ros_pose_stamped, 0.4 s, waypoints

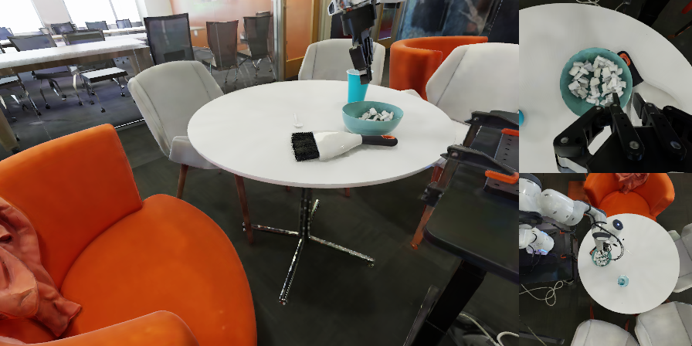R 463 -84 173, -30 -6 -95, -19 98 0, 27. Camera 186 618 359, 59 -58 -56, -73 -68 -6
pose: {position: {x: 0.4628, y: -0.0838, z: 0.1734}, orientation: {x: 0.095, y: -0.984, z: 0.016, w: 0.153}}
gripper: {position: 0.0267}

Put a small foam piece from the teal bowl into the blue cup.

pose: {position: {x: 0.4838, y: -0.1179, z: 0.1066}, orientation: {x: 0.114, y: -0.982, z: 0.014, w: 0.148}}
gripper: {position: 0.0265}
